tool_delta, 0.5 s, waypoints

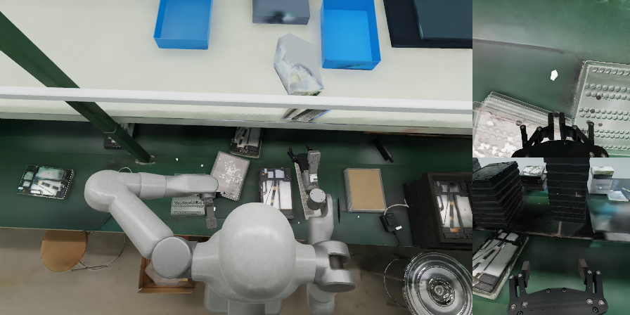R 277 1084 388, -11 29 95, 99 -1 12, 71. L -123 1217 186, -1 100 0, -99 -1 -15, 7. Camera 1282, -1 95 30, 100 1 0

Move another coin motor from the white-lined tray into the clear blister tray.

L507557515501500480493
